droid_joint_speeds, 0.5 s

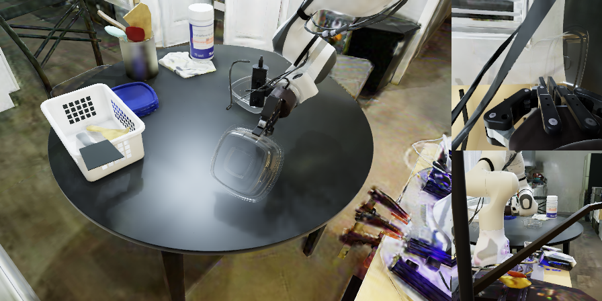R joints 1 39 -13 -116 78 79 111, 498 162 149, -11 99 -10, 5 -9 -99, 11. Camera 215 679 639, 43 -59 -69, -79 -61 3

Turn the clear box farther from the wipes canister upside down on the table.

[-0.02, 0.06, 0.00, 0.03, -0.01, -0.01, -0.03, 0.76]
